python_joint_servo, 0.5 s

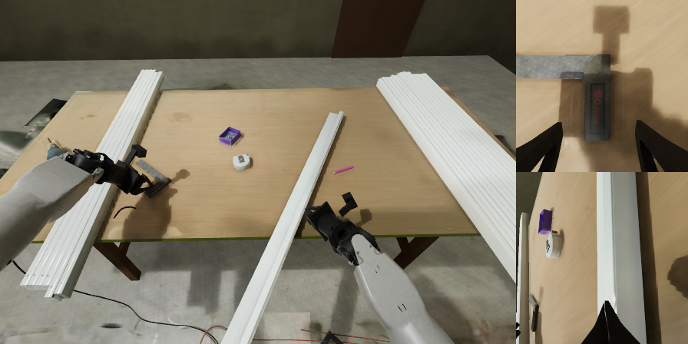R joints 2 -17 19 105 -87 -14 -33, 587 -88 64, 80 35 -49, -26 -53 -81, 0. L joints 42 59 -54 -70 38 34 38, 691 441 66, 42 -34 -84, -61 -79 1, 58. Torso joints -240. Base. Camera 157 62 714, 67 1 -75, 0 -100 -1
right.servo_j([0.038, -0.300, 0.336, 1.837, -1.521, -0.247, -0.583])
right.gripper.move(0.000)
left.servo_j([0.730, 1.022, -0.951, -1.225, 0.672, 0.595, 0.656])
left.gripper.move(0.058)
torso.move(-0.240)
base.move(0.000, 0.000, 0.000)

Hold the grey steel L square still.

right.servo_j([-0.149, -0.180, 0.418, 1.718, -1.417, -0.279, -0.765])
